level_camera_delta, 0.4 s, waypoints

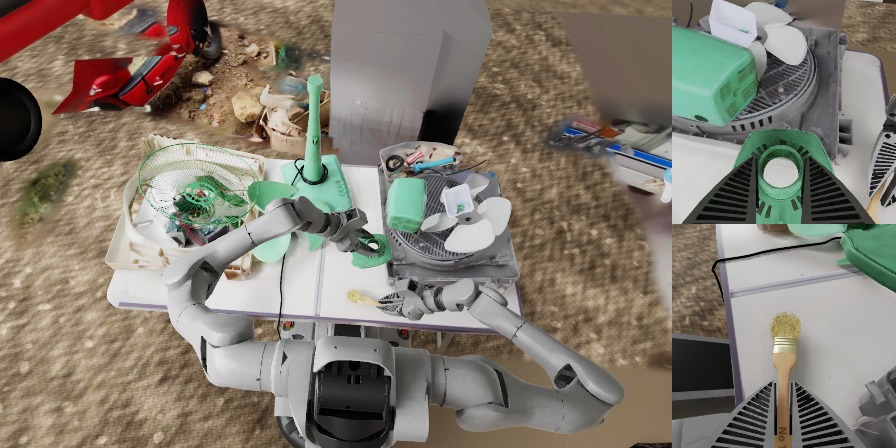R 167 1262 508, -61 76 23, 34 -1 94, 15. L 133 1140 660, 66 74 15, 21 1 -98, 48. Camera 1293, 1 84 54, 100 -2 0

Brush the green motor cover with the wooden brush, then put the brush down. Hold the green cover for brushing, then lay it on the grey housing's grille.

R500510500499501500485 L560500500499501500456
